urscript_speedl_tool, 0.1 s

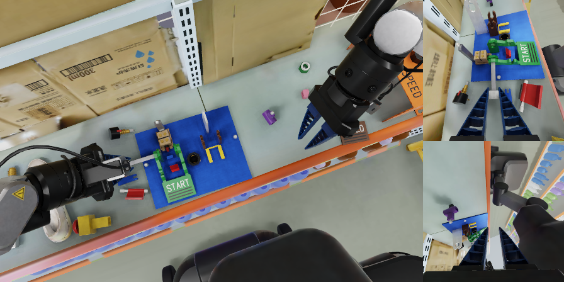R 199 699 134, -37 79 -50, 38 -36 -85, 24. L -202 800 94, 57 76 32, 30 17 -94, 20. Camera 846, 0 98 19, 100 0 0

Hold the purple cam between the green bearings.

speedl(in_tool([0.025, -0.004, 0.055, 0.01, 0.36, 0.46]), a=5) # right
rq_move(195) # right
speedl(in_tool([0.000, 0.000, 0.000, 0.00, 0.00, 0.00]), a=5) # left
rq_move(255) # left
